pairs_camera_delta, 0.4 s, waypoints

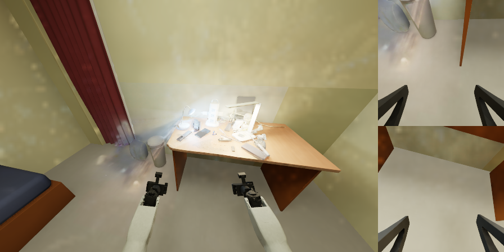R 366 420 760, 12 14 98, 98 -14 -10, 89. L -219 420 768, -7 14 99, 99 15 5, 89. Base. Camera 595, 0 -86 -51

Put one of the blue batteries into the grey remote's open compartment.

R: position x=-3 y=-78 z=-59 rotation rx=+0.4 ry=-0.1 rz=-0.1 | L: position x=-3 y=-102 z=-60 rotation rx=+0.6 ry=-0.4 rz=-1.0 grip=-1
